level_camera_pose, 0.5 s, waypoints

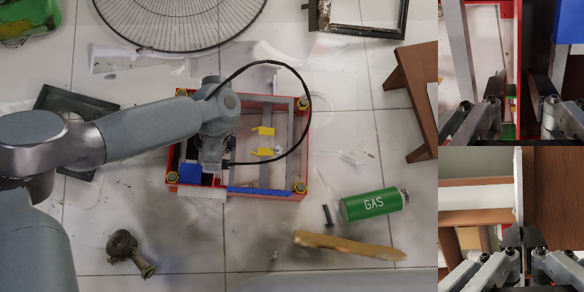R 581 1010 256, -11 0 99, 0 100 0, 4. L -9 1107 322, 0 100 0, -100 0 8, 21. Camera 1183, 0 96 30, 100 0 0
R645753314489500599500600500004 L498777331500600500400500508021

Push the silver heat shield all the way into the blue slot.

R645753314489500599500600500000 L498781331500600500400500508020
